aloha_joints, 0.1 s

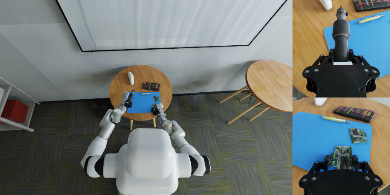R joints 1 22 -33 -97 24 25 -14, 466 -93 16, 80 29 -53, 34 -94 0, 46. L joints -8 25 24 -102 -31 47 11, 501 139 76, 70 -23 -67, -31 -95 0, 30. Camera -22 19 1220, 44 -2 -90, -1 -100 2
[-0.136, 0.437, 0.421, -1.786, -0.544, 0.818, 0.189, 0.44, 0.018, 0.388, -0.578, -1.697, 0.422, 0.428, -0.246, 0.66]

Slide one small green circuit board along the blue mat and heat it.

[-0.136, 0.437, 0.421, -1.786, -0.544, 0.818, 0.189, 0.25, 0.018, 0.388, -0.579, -1.698, 0.423, 0.420, -0.240, 0.42]
